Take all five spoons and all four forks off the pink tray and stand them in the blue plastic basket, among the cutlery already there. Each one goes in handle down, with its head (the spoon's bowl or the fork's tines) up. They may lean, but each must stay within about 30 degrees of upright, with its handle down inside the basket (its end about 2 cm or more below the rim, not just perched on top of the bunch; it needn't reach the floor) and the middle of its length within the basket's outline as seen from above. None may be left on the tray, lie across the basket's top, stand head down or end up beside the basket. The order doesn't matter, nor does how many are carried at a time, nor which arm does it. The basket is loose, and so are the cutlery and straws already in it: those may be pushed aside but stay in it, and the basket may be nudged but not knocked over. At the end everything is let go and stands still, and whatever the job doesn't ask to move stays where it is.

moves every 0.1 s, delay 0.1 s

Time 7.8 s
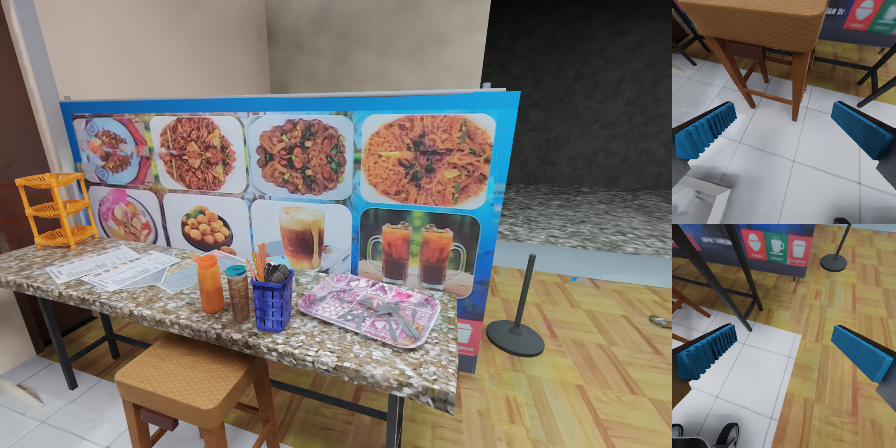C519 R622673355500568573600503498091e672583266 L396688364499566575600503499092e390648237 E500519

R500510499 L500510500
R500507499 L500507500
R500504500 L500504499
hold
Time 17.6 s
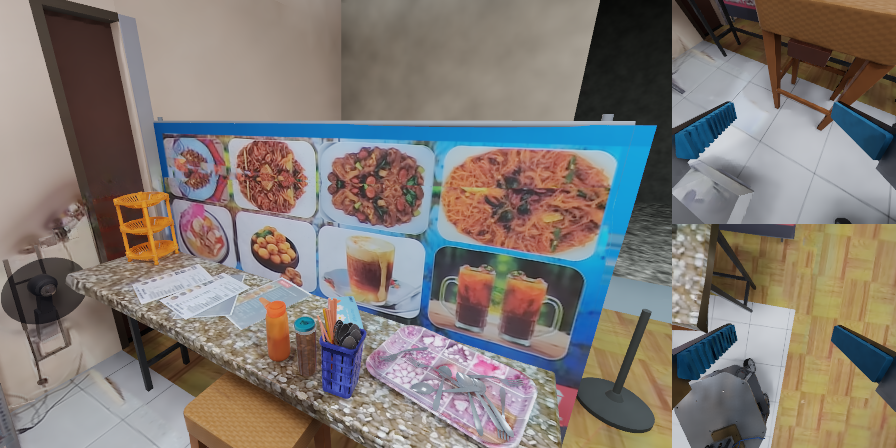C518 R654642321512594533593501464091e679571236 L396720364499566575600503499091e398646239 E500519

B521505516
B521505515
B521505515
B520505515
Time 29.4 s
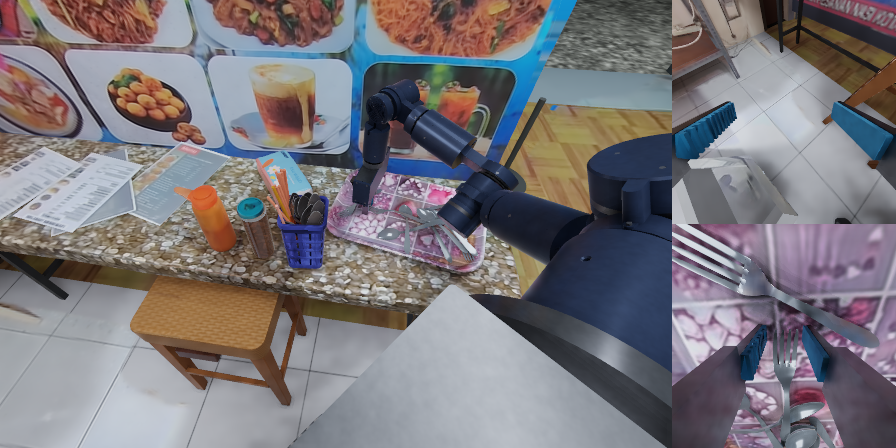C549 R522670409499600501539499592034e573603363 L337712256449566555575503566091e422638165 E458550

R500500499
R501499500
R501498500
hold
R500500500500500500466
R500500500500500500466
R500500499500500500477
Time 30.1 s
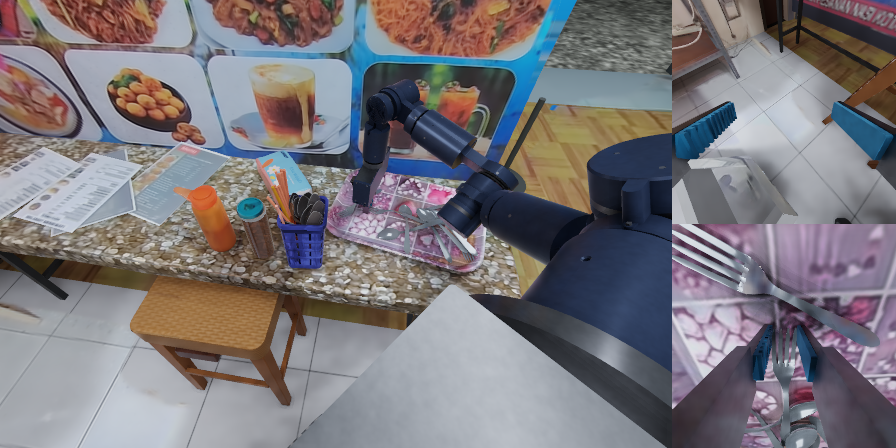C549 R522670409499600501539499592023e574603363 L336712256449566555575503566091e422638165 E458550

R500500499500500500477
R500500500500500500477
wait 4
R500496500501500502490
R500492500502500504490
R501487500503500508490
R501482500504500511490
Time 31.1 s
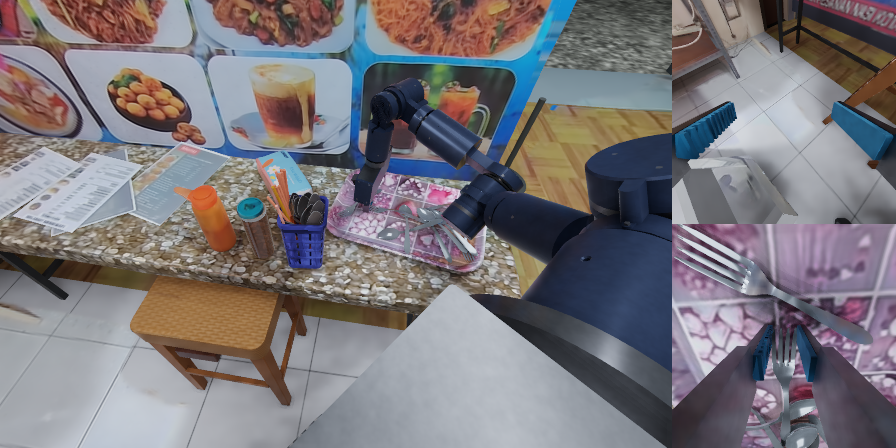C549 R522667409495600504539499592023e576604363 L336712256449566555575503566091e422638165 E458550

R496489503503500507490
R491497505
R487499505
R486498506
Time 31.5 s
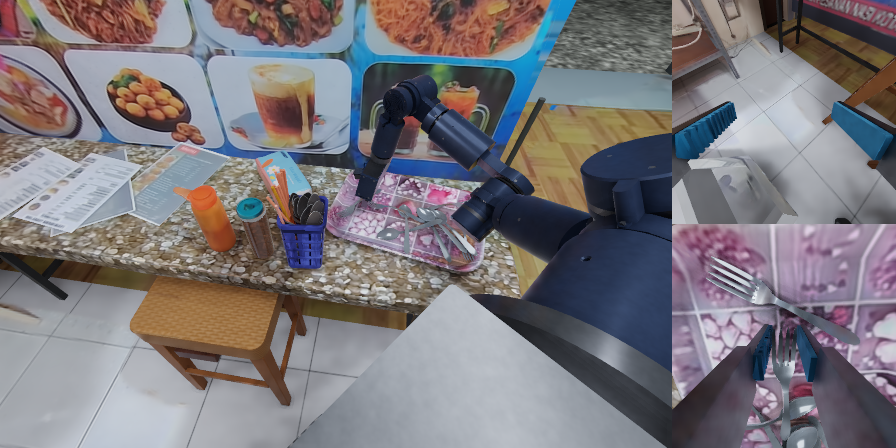C549 R520664410486599506540500592023e580605362 L336712256449566555575503566091e422638165 E458550

R486498506
R491499504
R493483501501500502490
R492467501502499504490
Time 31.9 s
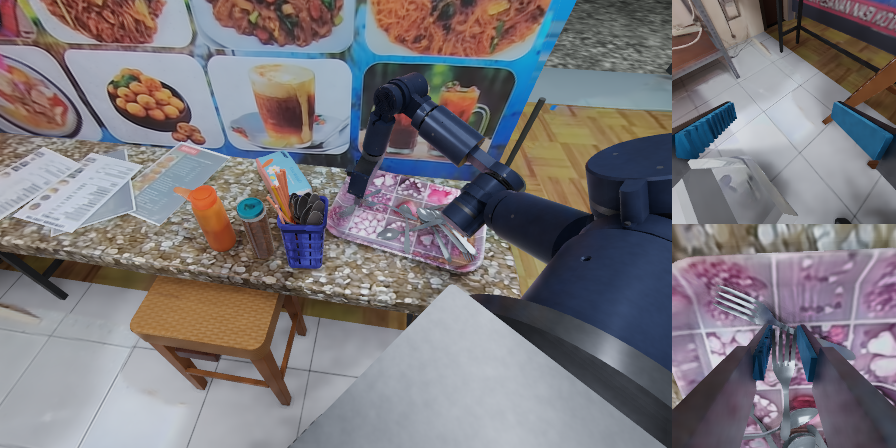C549 R516662412486599507539499592023e576603363 L336712256449566555575503566091e422638165 E458550

R490455498504497510490
R490448493506495515490
R490448488506495516490
R488449486506496517490
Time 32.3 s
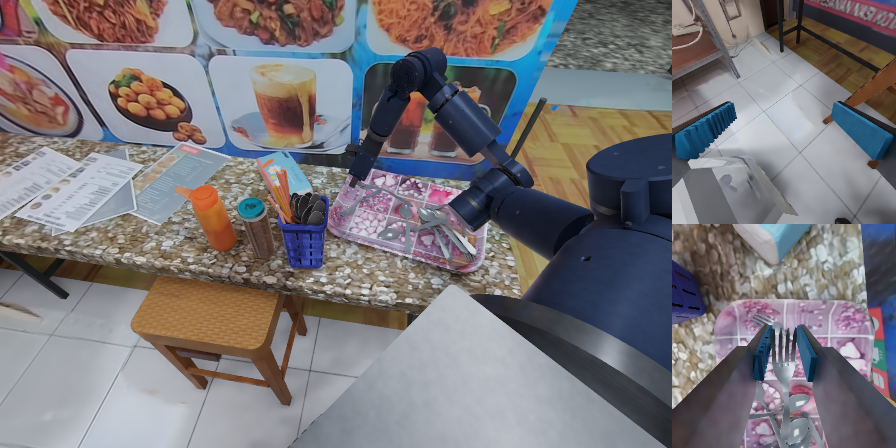C549 R511642410469594512535499594023e581602364 L336712256449566555575503566091e422638165 E458550

R485450483506496517490
R483451480506495517490
R481452478505495517490
R480453476504496517490
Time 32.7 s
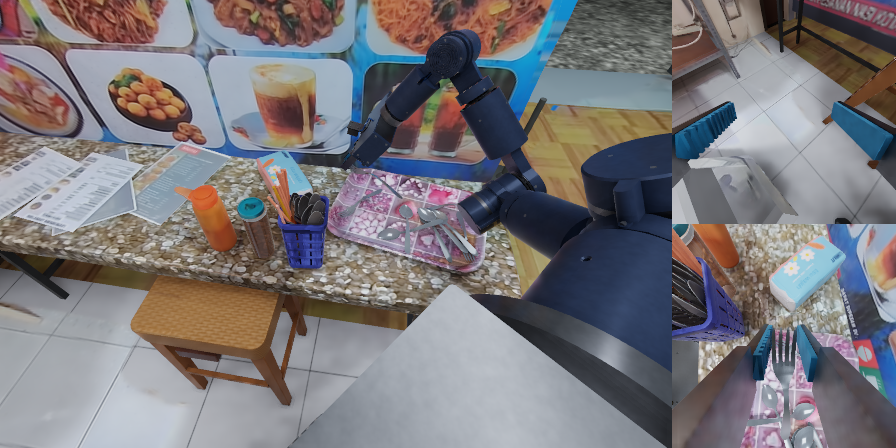C549 R505621402446582517528499596023e586605362 L336712256449566555575503566091e422638165 E458550

R478454474504496517490
R477456473504496517490
R476457471504496517490
R475458470504497517490
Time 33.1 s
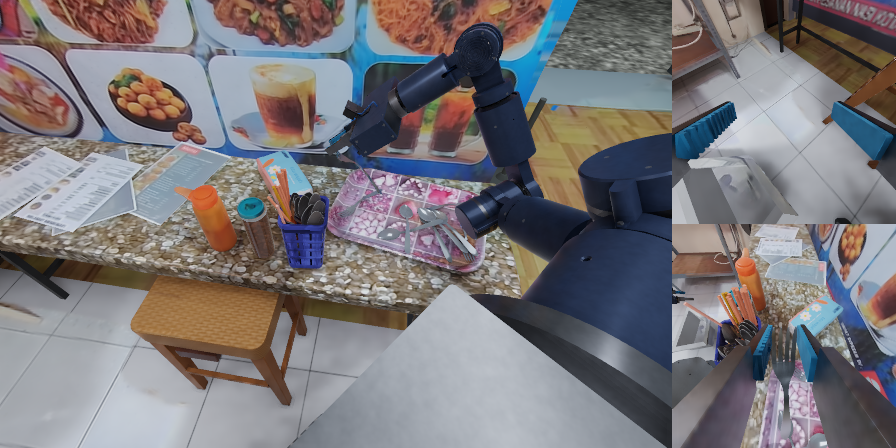C549 R495602391426565518523500597023e585608359 L336712256449566555575503566091e422638165 E458550

R474460469504497516490
R474461468504497516490
R473462467503497516490
R472463466503497516490
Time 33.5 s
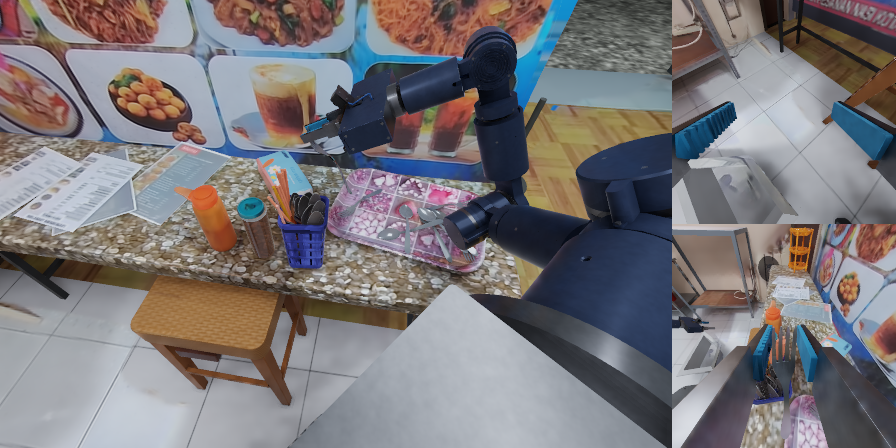C549 R485584377412544517519500598023e579613356 L337712256449566555575503566091e422638165 E458550

R475469469502498514490
R478474473502499512490
R484482481502499509490
R489488487501499506490
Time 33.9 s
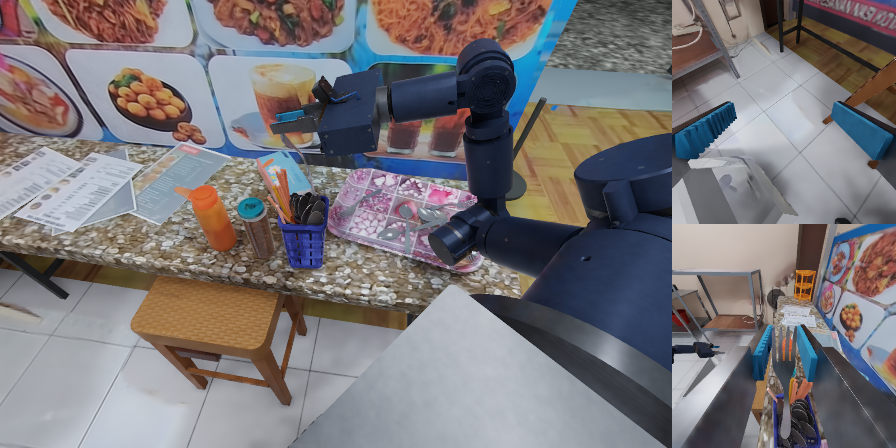C549 R475572365405525516516500599023e572617352 L337712256449566555575503566091e422638165 E458550

R495494494
R499498498
hold
hold
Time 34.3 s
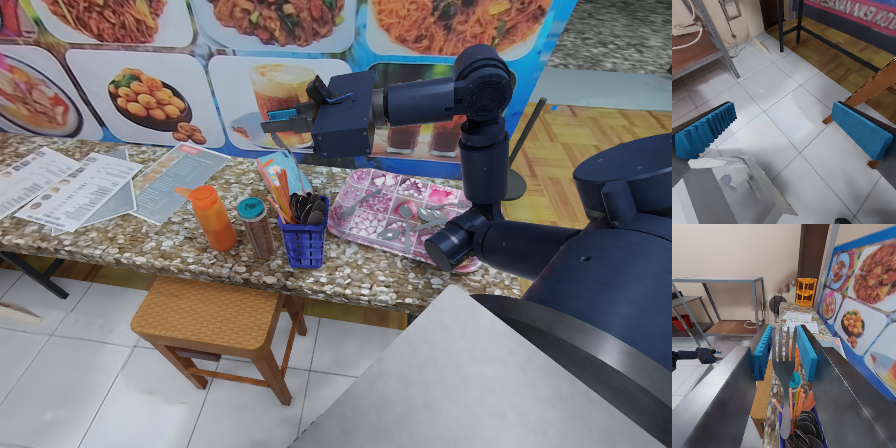C549 R473570363404522515516500599023e570619350 L337712256449566555575503566091e422638165 E458550

R501502502500500503490
R501504503501500506490
R501506503501501509490
R502507504501501510490
R503508504501500510490
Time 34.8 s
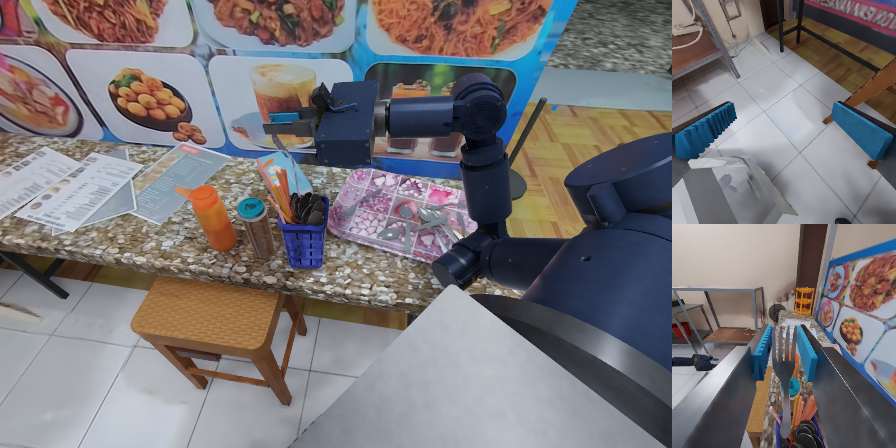C549 R474571364402511516516499599023e573625341 L336712256449566555575503566091e422638165 E458550

R502507504501500511490
R502508503500500509490
R501509502499500506490
R501508501
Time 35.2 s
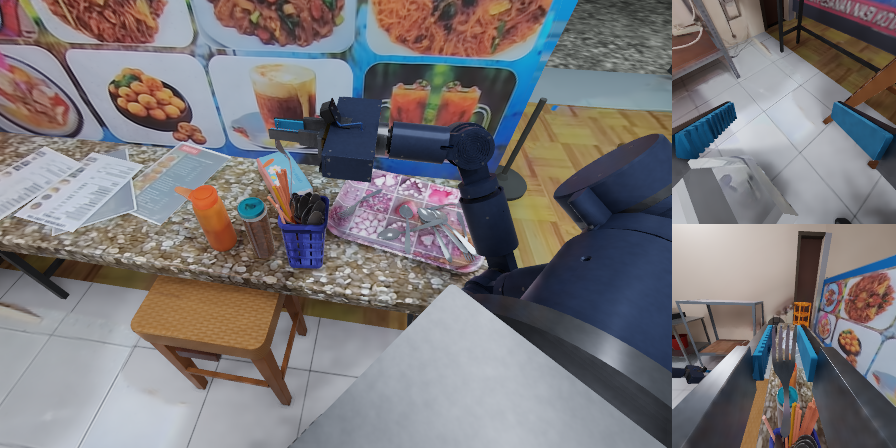C549 R475574366401498517517499599023e577633326 L336712256449566555575503566091e422638165 E458550

R500509500
R500509500
R500509500
R500508500
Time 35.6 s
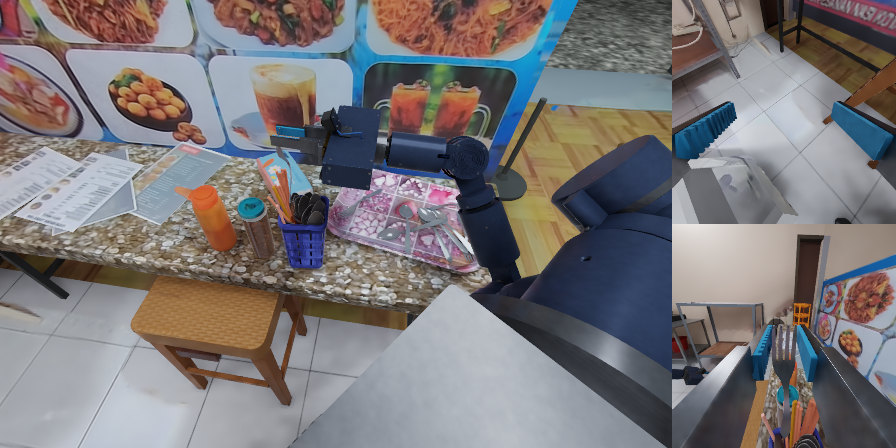C549 R475578366401496517517499599023e579635320 L336712256449566555575503566091e422638165 E458550

R500508500
R500509500
R500509500
R500509500
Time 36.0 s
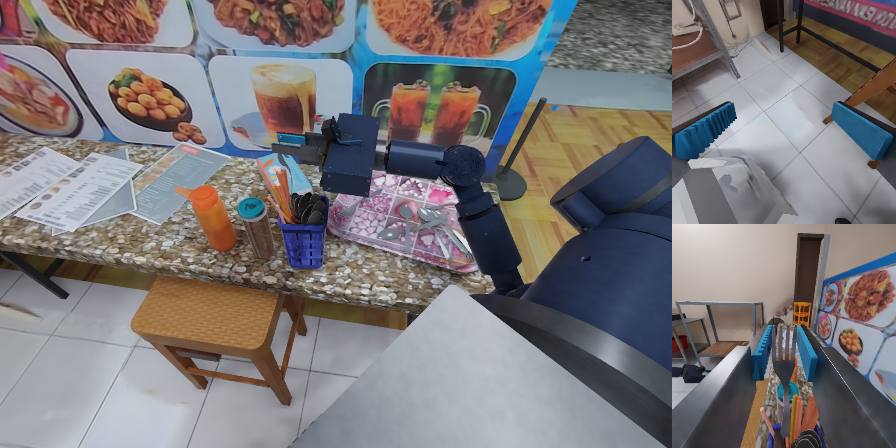C549 R475582366401496517517499599023e580636317 L336712256449566555575503566091e422638165 E458550

R500509500
R500508500
R501508500
R500509500
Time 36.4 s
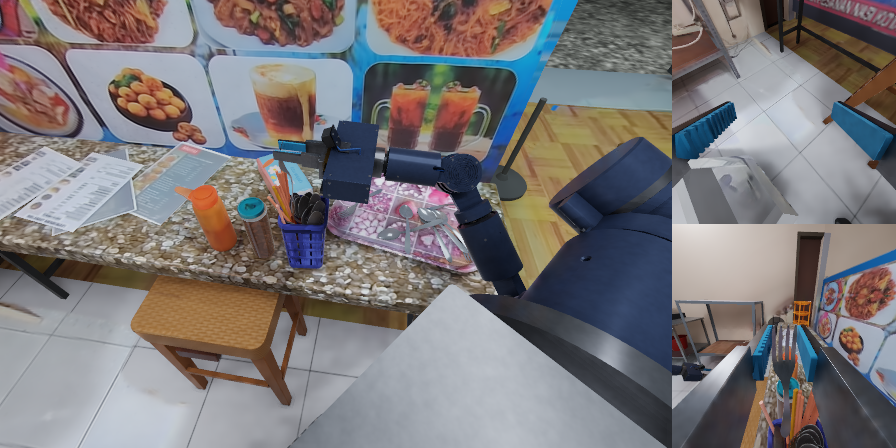C549 R475586366401497517517499599023e580636314 L336712256449566555575503566091e422638165 E458550

R500509500
R500508500
R500508500
R500509500
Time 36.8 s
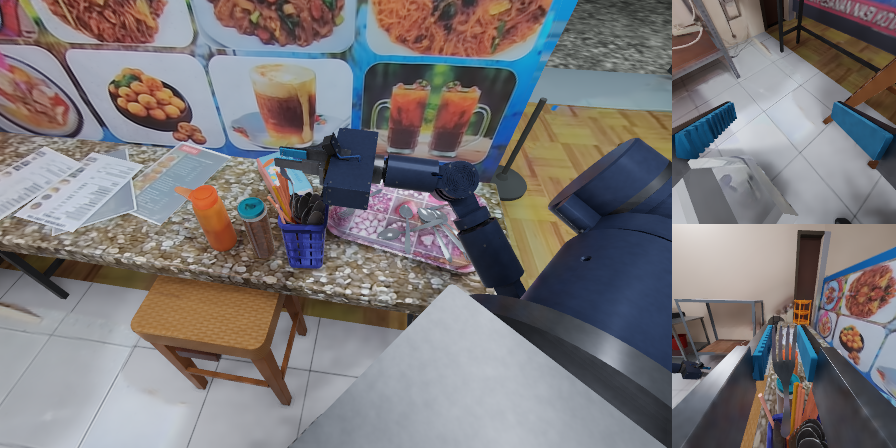C549 R475589366401497517517499599023e581637311 L336712256449566555575503566091e422638165 E458550

R500509500
R500509500
R500509499
R500508500
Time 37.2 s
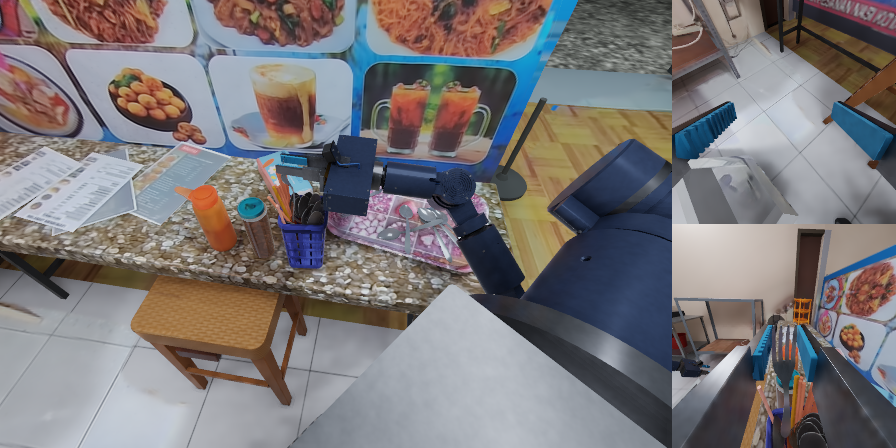C549 R474593366401497517517499599023e582637308 L336712256449566555575503566091e422638165 E458550

R501508500
R501509500
R500509500
R500508501
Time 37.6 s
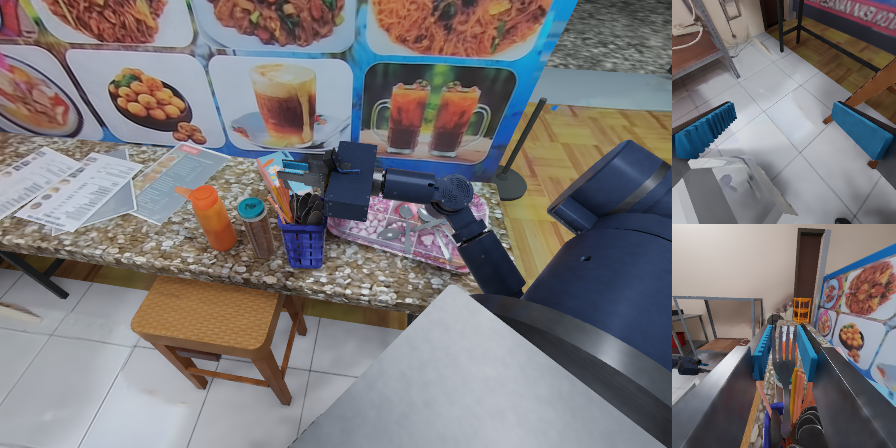C549 R475597366401496517517499599023e582637305 L336712256449566555575503566091e422638165 E458550

R500508502498500500490
R500508502
R500509502498500500490
R500508502
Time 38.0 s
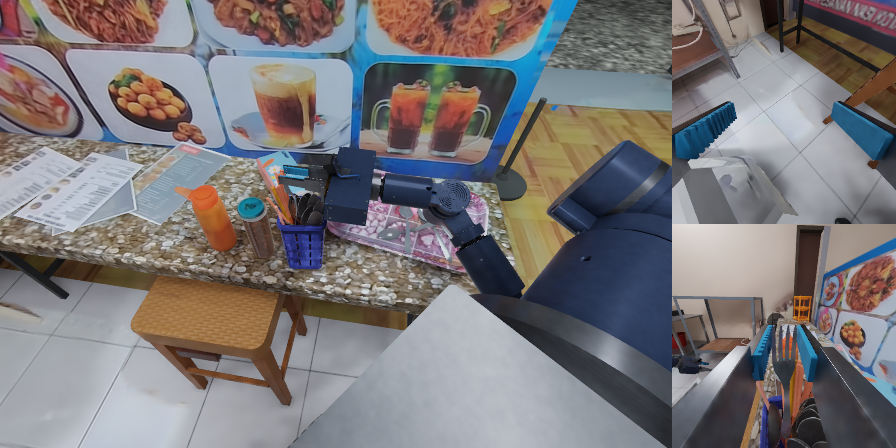C549 R475601367401497517517501599023e582638303 L336712256449566555575503566091e422638165 E458550

R500508502498500500490
R500508502
R500508502498500501490
R501509502
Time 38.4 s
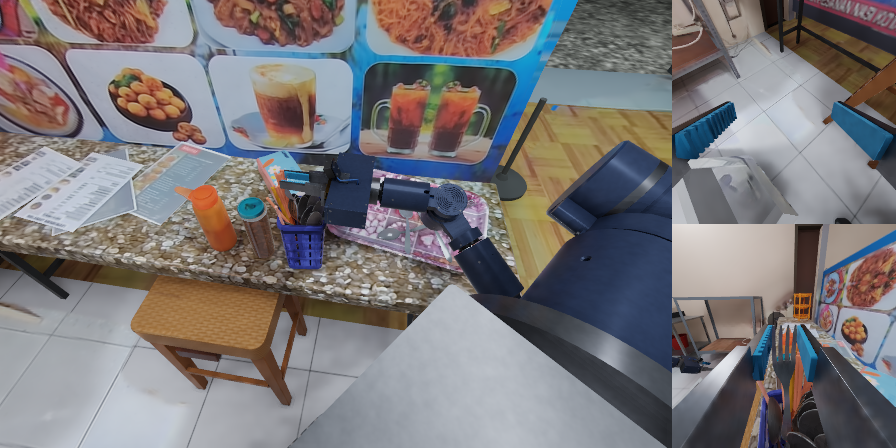C549 R475604368401497517517504599023e582638302 L336712256449566555575503566091e422638165 E458550

R501508502498500500490
R500508502
R500508502498500500490
R500509501
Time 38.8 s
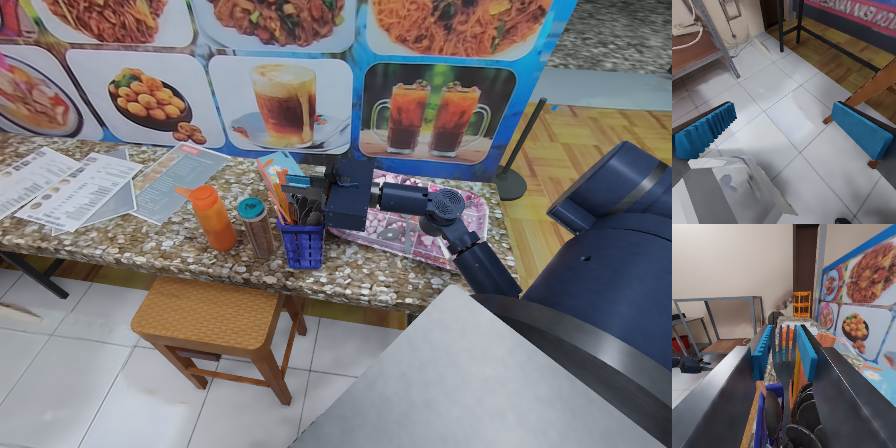C549 R475608369401497517517506598023e581638301 L336712256449566555575503566091e422638165 E458550

R500509501
R500508501
R500508500
R500509500
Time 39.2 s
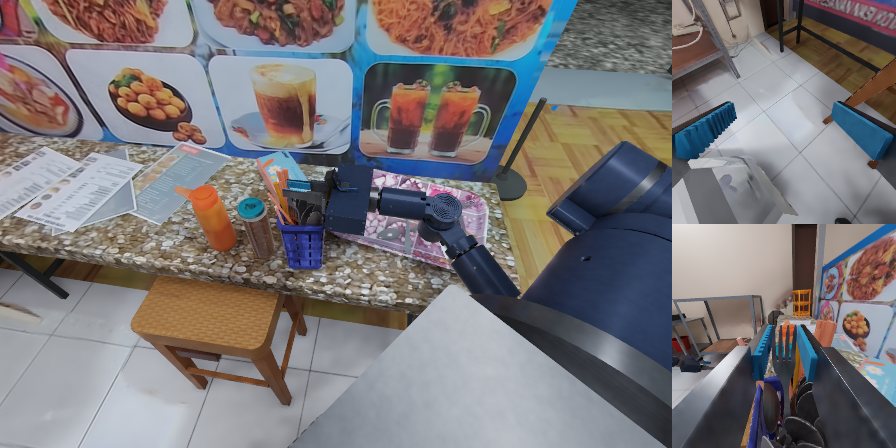C549 R475612370401498517517507598023e581638299 L336712256449566555575503566091e422638165 E458550

R500508501499500500490
R500505501
R500504500
R500505500
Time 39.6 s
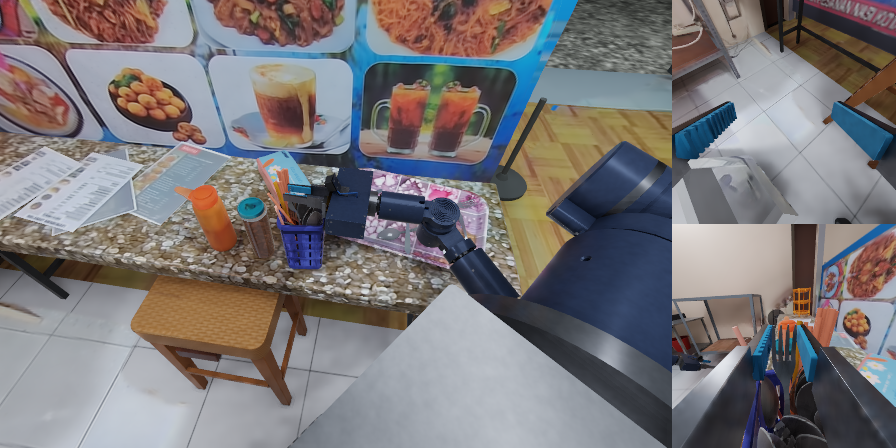C549 R475615370401498517517508598023e581638298 L336712256449566555575503566091e422638165 E458550

R500505500499500500490
R501505500
R501505500
R500505500
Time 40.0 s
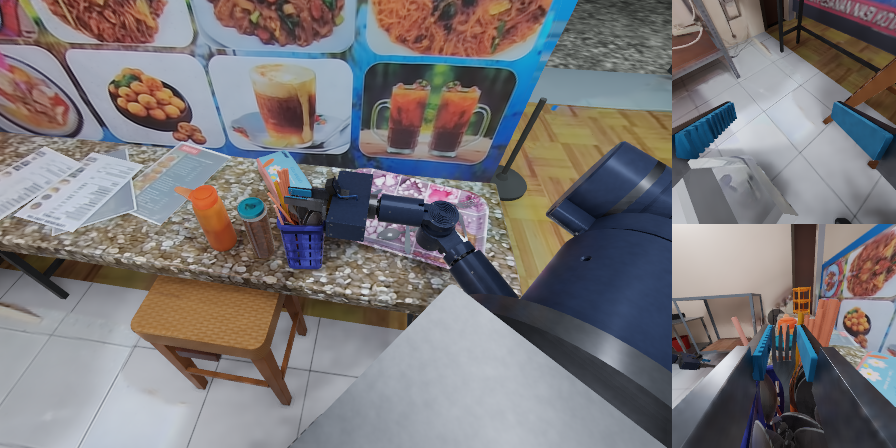C549 R475617370401498517517508598023e580638297 L336712256449566555575503566091e422638165 E458550

R500504500
R500503500
R500503500
R500503500499500500490
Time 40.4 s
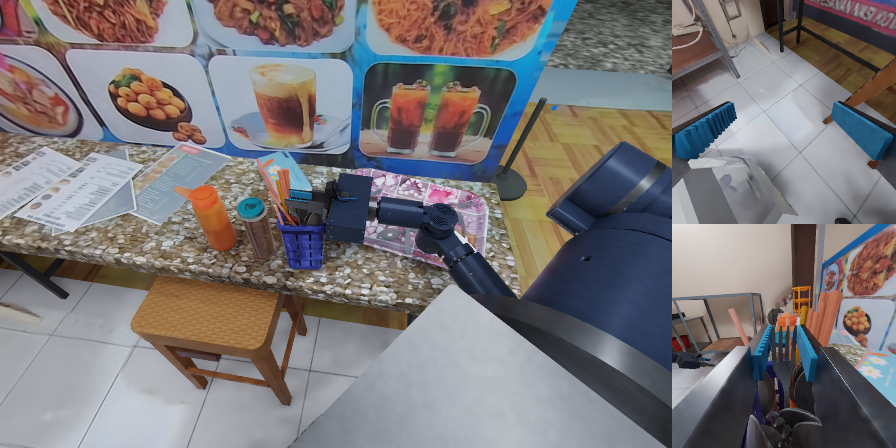C549 R475619370401498517517508598023e580638297 L336712256449566555575503566091e422638165 E458550

R500503500
R500502500
R500502501
hold
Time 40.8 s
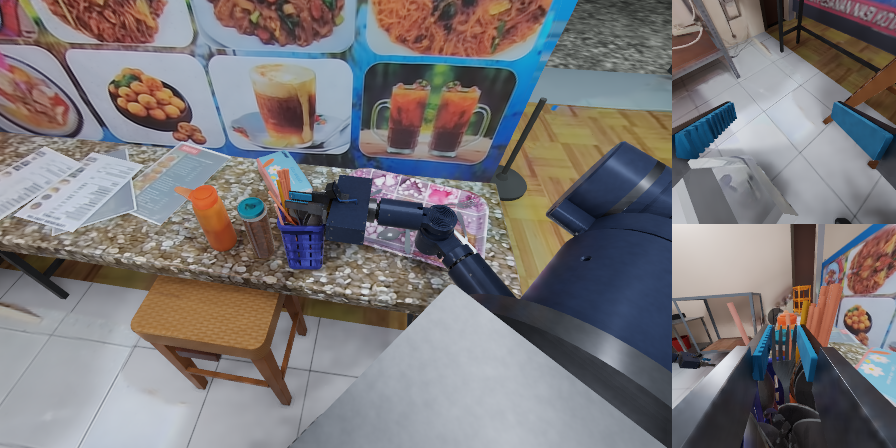C549 R475620370401498517517509598023e580638296 L336712256449566555575503566091e422638165 E458550

R500501500
R500502500
R500502500
R500502500
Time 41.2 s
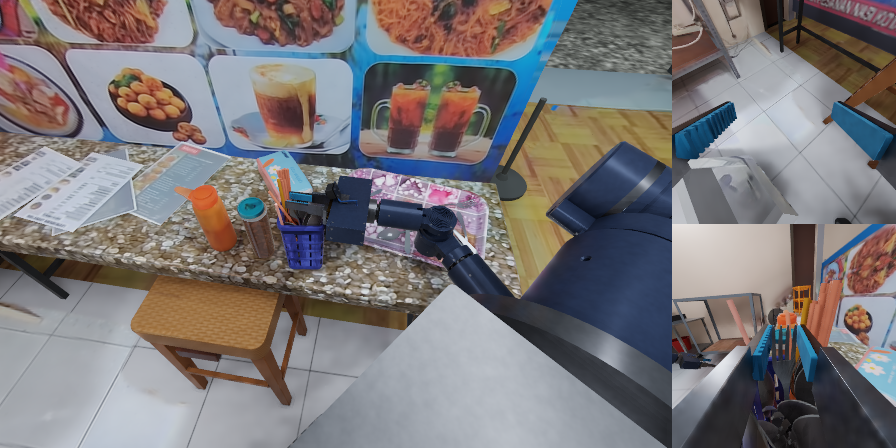C549 R475620370401498517517509598023e580638296 L336712256449566555575503566091e422638165 E458550

R500502500
R500503500
R500503500
R500502500
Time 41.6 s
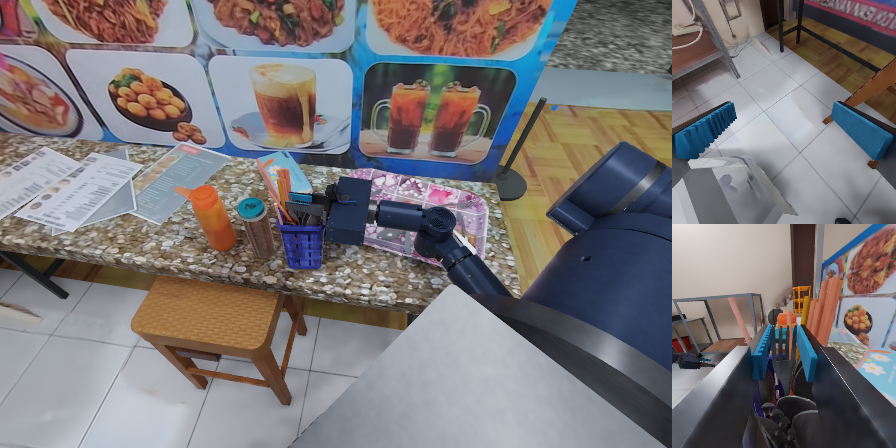C549 R475621370401497517517509598023e580638296 L336712256449566555575503566091e422638165 E458550

hold
hold
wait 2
R500501500499500500514
R500501500499500500511
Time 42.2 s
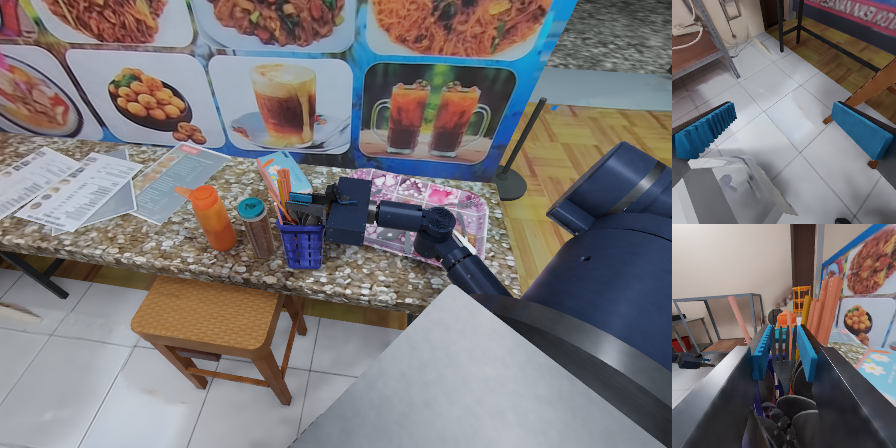C549 R475621370401497517517509598025e579638296 L336712256449566555575503566091e422638165 E458550

R500501500499500500506
hold
hold
hold
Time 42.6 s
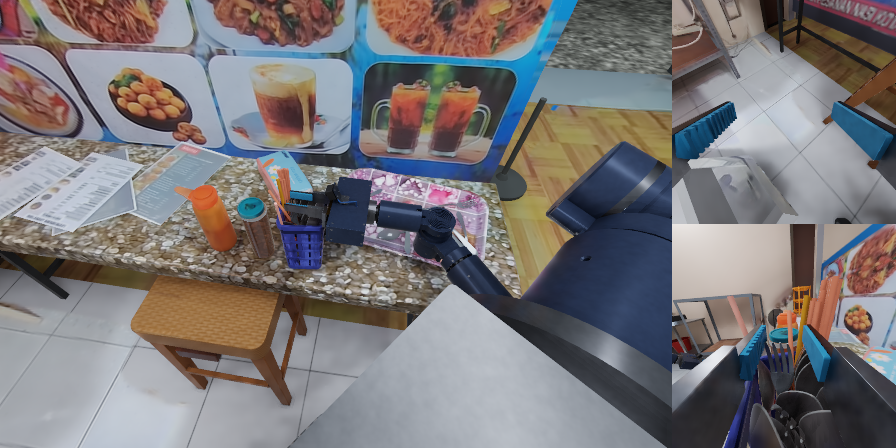C549 R475621370401497517517510598035e580638296 L336712256449566555575503566091e422638165 E458550

R504497500
R507493500
R510488500500500499500
R512484499500500498500
R522479504500500492500
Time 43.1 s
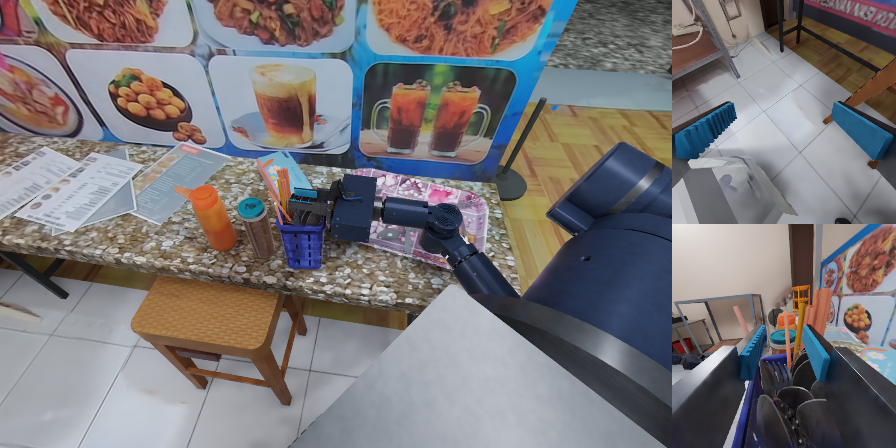C549 R478618370401498517517511598034e583638298 L336712256449566555575503566091e422638165 E458550

R530473508499500487500
R533474512500500485500
R532477513499500484500
R531478514499500483500
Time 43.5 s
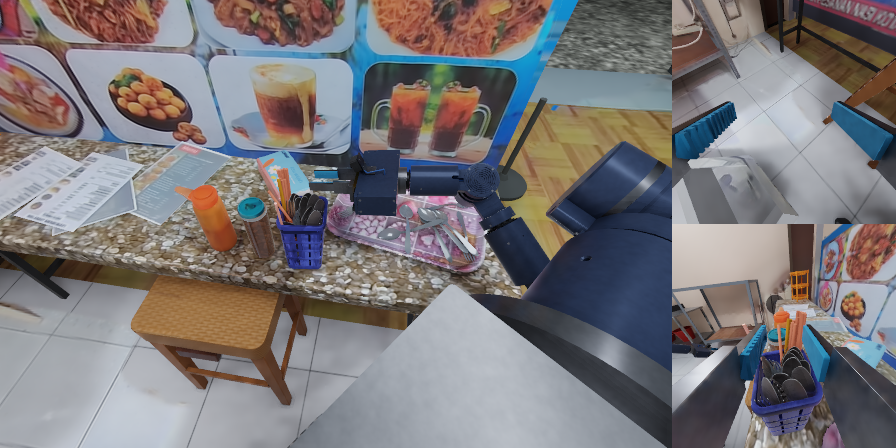C549 R490608373403517516519512597034e597633313 L336712256449566555575503566091e422638165 E458550

R531477514500500483500
R531476514499500484500
R531476514499500484500
R528478513499499485500
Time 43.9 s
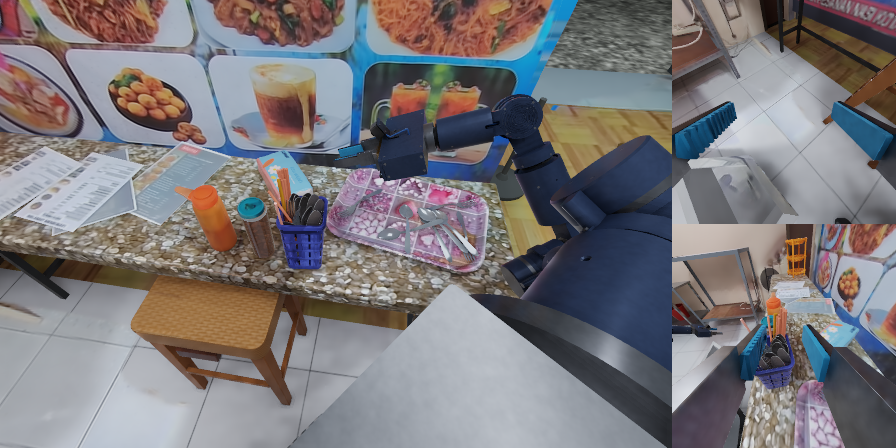C549 R503598379410540515521510597034e607620338 L337712256449566555575503566091e422638165 E458550

R525480512499500487500
R517485508500500492500
R511491505500500495500
R505496502
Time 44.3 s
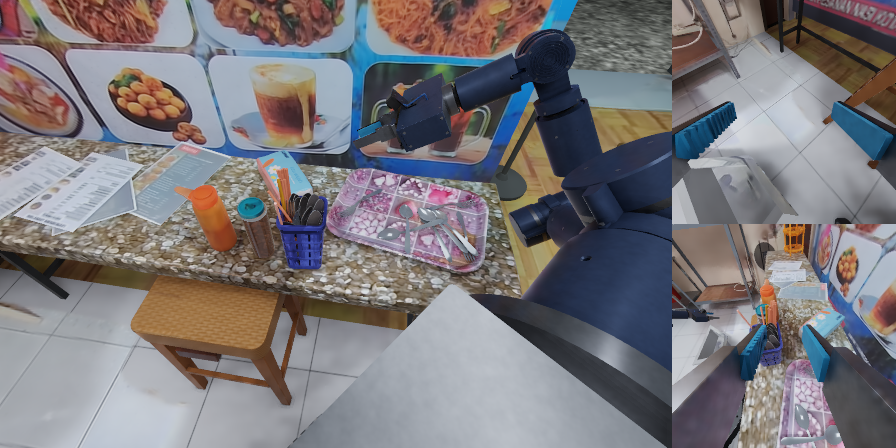C549 R511591383417554514522508597034e611606352 L337712256449566555575503566091e422638165 E458550

R501498501
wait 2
R500501501e499500500
R498507507501499498500e496500502
R496515514503498495500e492501504
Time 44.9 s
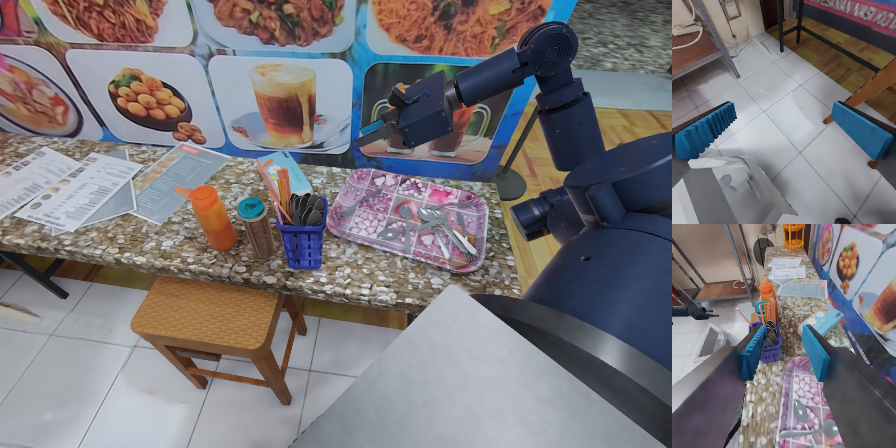C549 R512592384418556514522508597034e610604353 L337712256449566555575503566091e422638165 E458550

R493523520504497493500e487502506
R491530524505495492500e483503507
R490537526505494490500e480502508
R490544526505492487500e477501509
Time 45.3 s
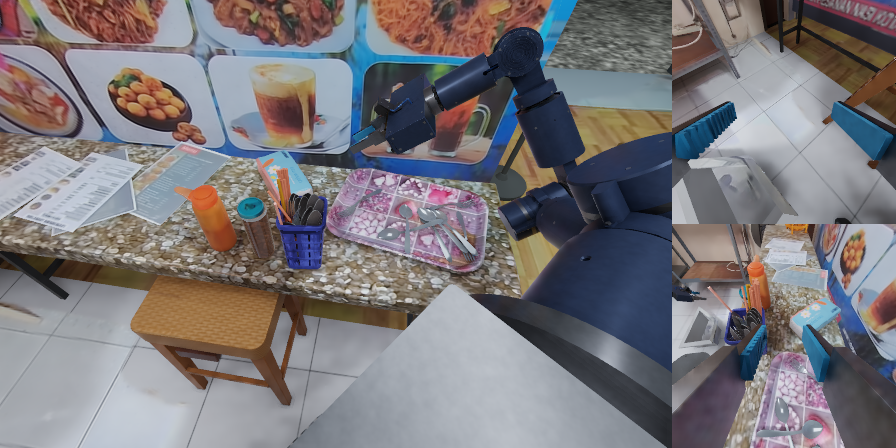C549 R509603392424563513517499599034e604605356 L337712256449566555575503566091e422638165 E458550

R490550525506490485500e474500510
R491553522506488484500e472499510
R493555519506486482500e471498510
R496555516506485481500e469496510
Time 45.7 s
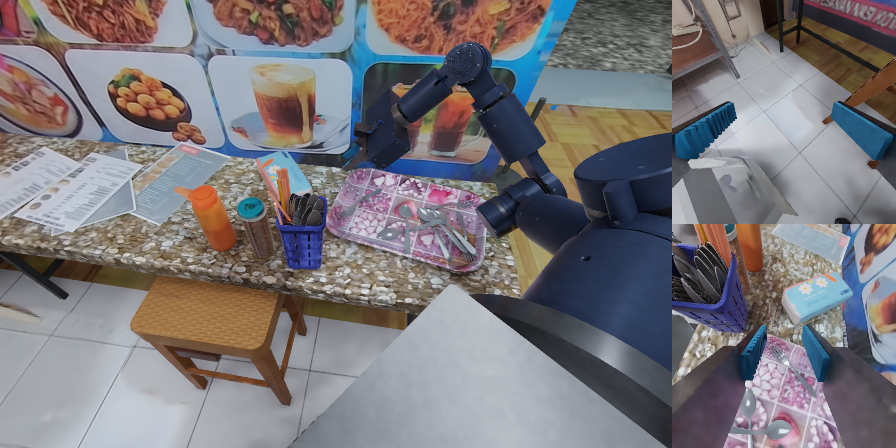C549 R505625403439579509498487599034e593605360 L336712256449566555575503566091e422638165 E458550

R500553513506483480500e469495509
R504550511505481480500e469493509
R508544509504481480500e470491508
R511538507504482480500e472491507
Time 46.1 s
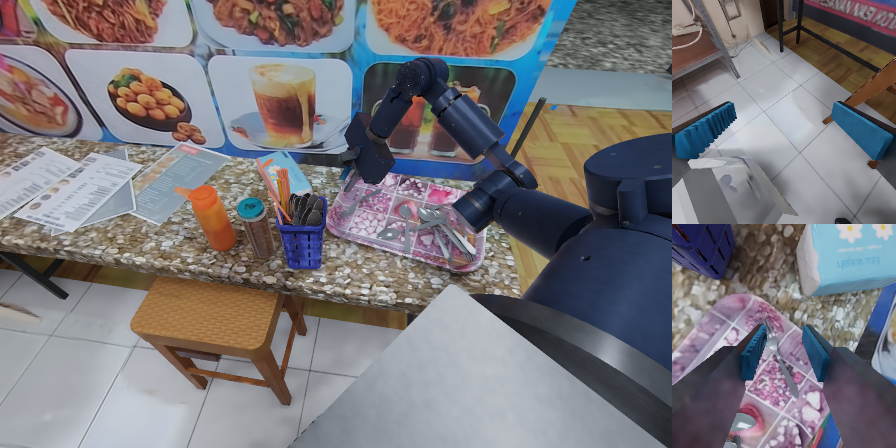C549 R506648408463593503468484593034e581602364 L336712256449566555575503566091e422638165 E458550

R514531506503483482500e474491505
R515525505502484484500e477491504
R514519504501486486500e480491504
R513513504500489488500e483492503
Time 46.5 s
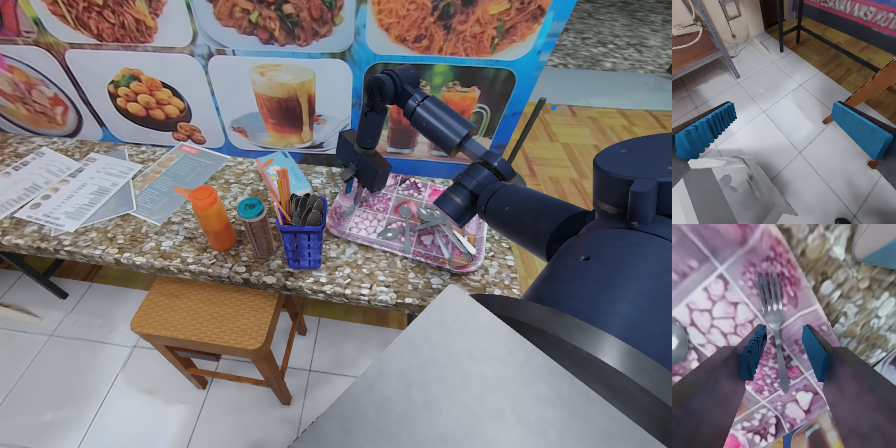C549 R512661411488599501442492581034e571599366 L336712256449566555575503566091e422638165 E458550

R510508503500492491500e487494502
R505504501500495495500e493497501
R502501501e497499500
hold
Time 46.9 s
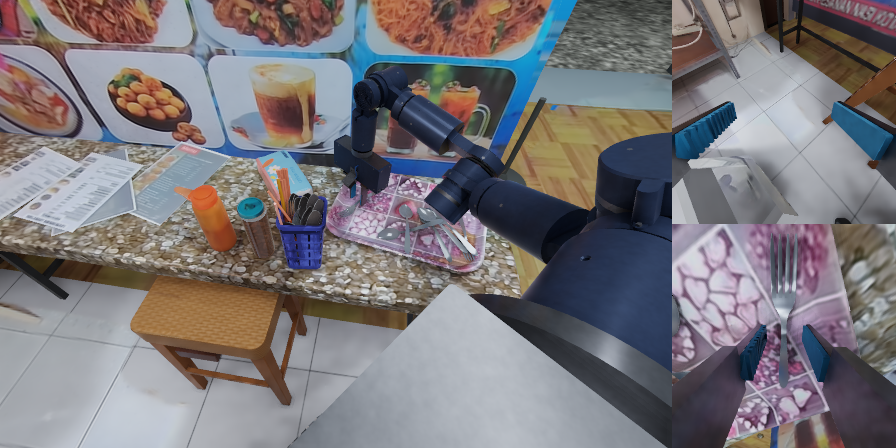C549 R516664412499600501433499575034e566597367 L336712256449566555575503566091e422638165 E458550

hold
hold
hold
R500501499500500500484
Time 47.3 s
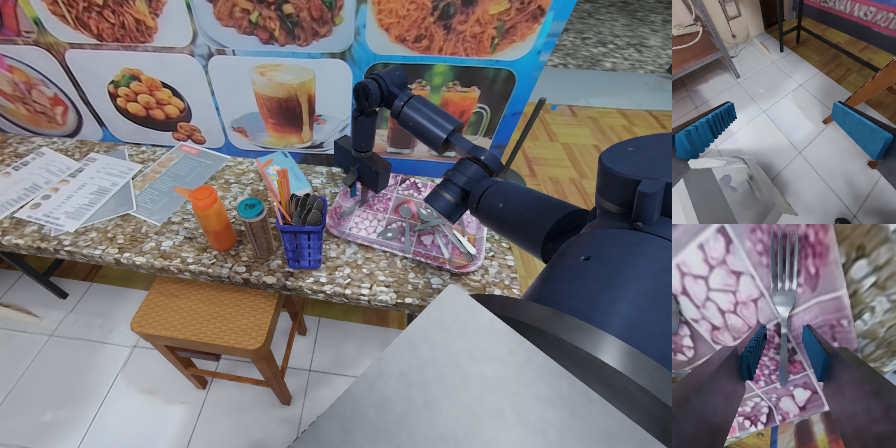C549 R516664412499600501433499575034e566597367 L336712256449566555575503566091e422638165 E458550

R499503498500500500484
R499504498500500500494
R499503499
R499502499
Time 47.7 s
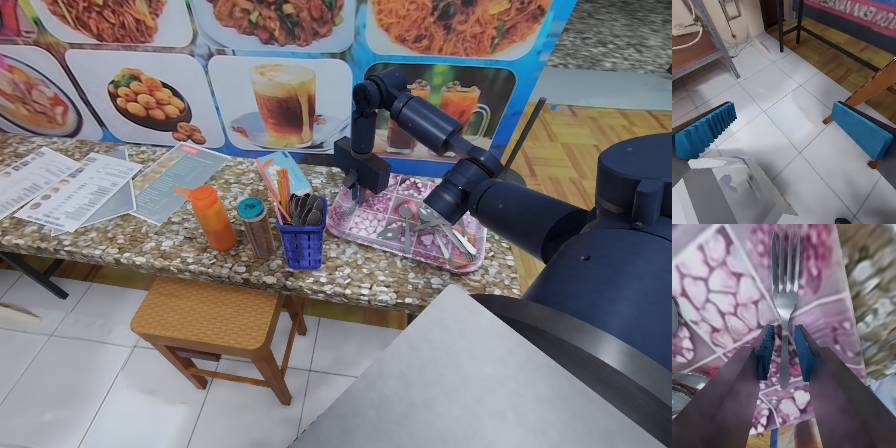C549 R516665412499600501433499574019e566597366 L336712256449566555575503566091e422638165 E458550

R499502499
R500502500
R500502500
R500503500
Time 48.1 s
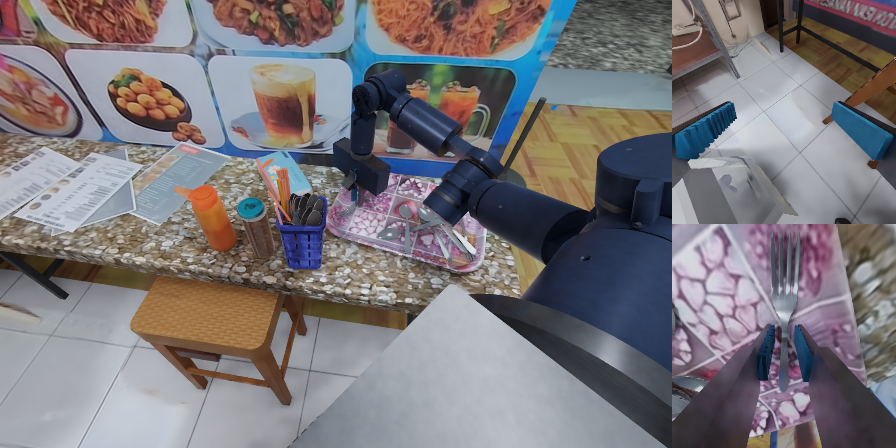C549 R515665411499600501433499574019e566597366 L336712256449566555575503566091e422638165 E458550

R500503500
R500502500
R500502500
R500503500
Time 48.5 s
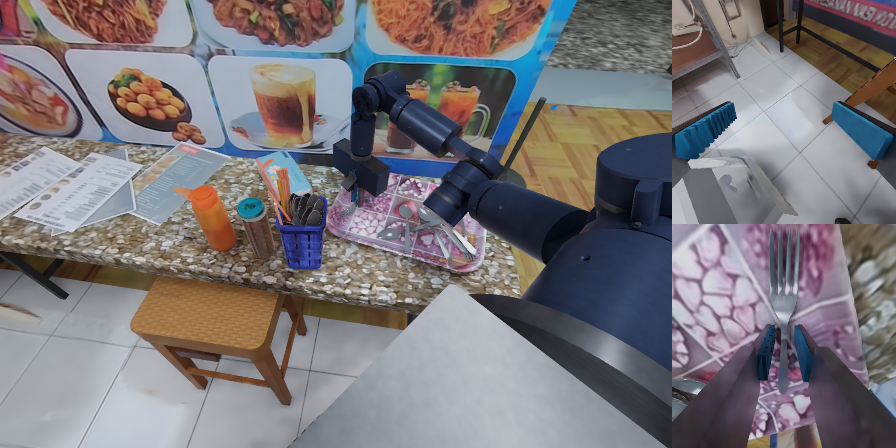C549 R515666412499600501433499574019e566598366 L336712256449566555575503566091e422638165 E458550

R500503500
R500502500
hold
hold
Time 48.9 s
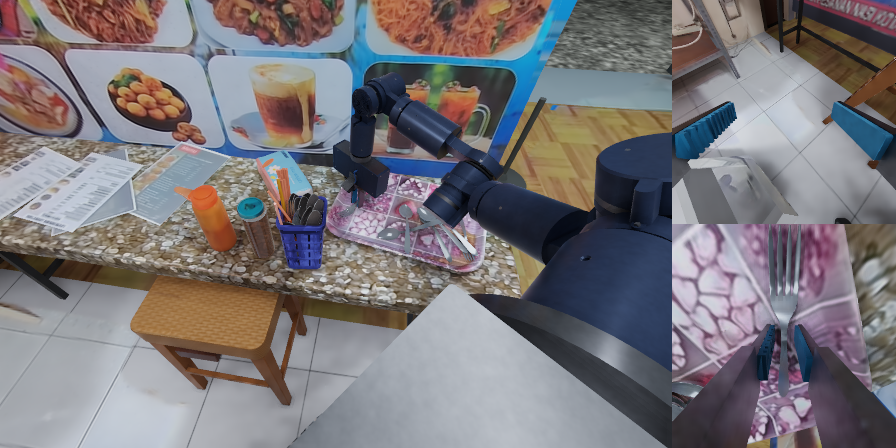C549 R515667412499600501433499574019e565598366 L336712256449566555575503566091e422638165 E458550

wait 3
R500500500500501500487
R500500500500501500487
R501500499500499500500
R502500498500498500500
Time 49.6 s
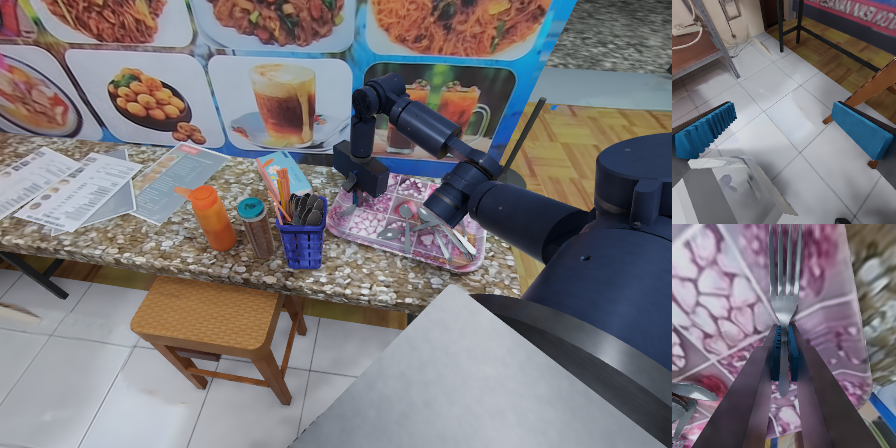C549 R515667411499600501433499574007e566598366 L336712256449566555575503566091e422638165 E458550

R502500497500497500500
R502499498500497500500
R502499499
R501500499500498500500
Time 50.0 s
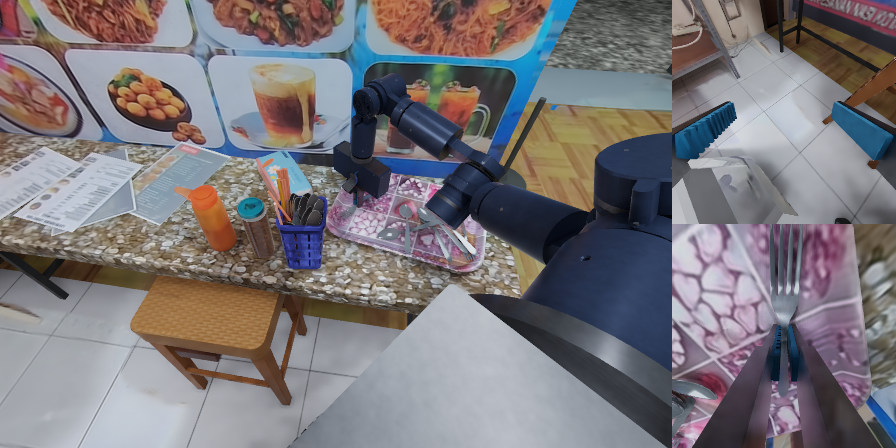C549 R516667411499600501431498572007e567599365 L336712256449566555575503566091e422638165 E458550

R502500498
R502500498500498500500
R502500498500497500500
R502500498
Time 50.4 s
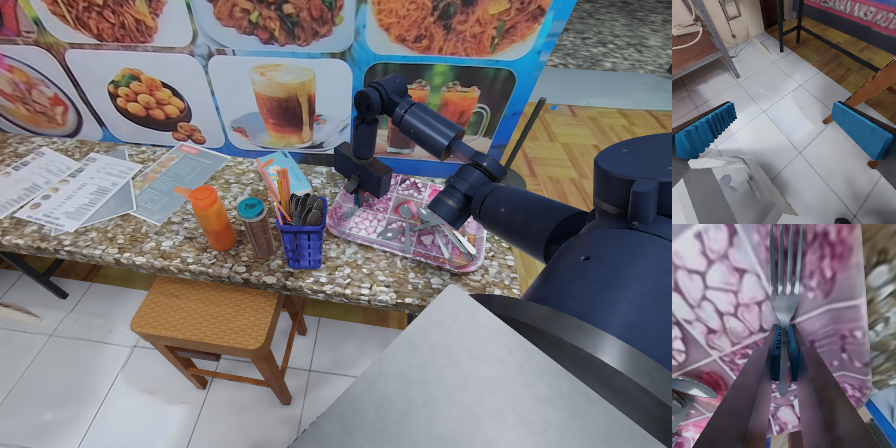C549 R516667410499600501429498570007e567599365 L336712256449566555575503566091e422638165 E458550

R502500499500499500500
R502500498500498500500
R502500498500497500500
R502501498
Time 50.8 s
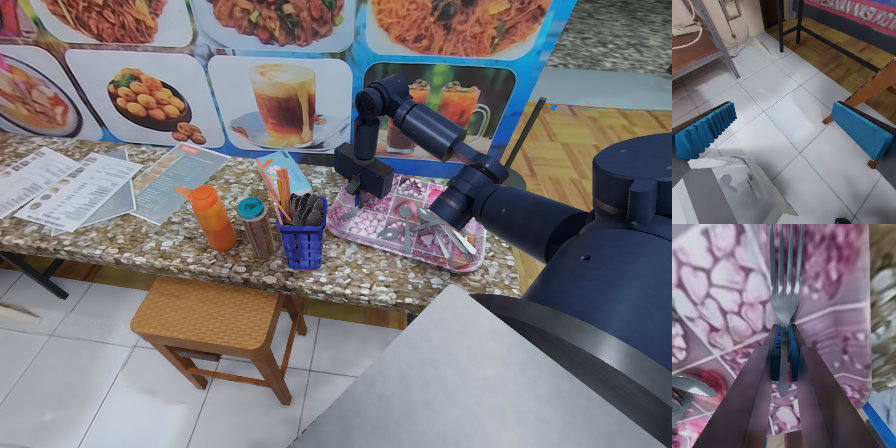C549 R517667410499600502426498568007e568600365 L336712256449566555575503566091e422638165 E458550

R502501498500498500500
R502500498
hold
hold
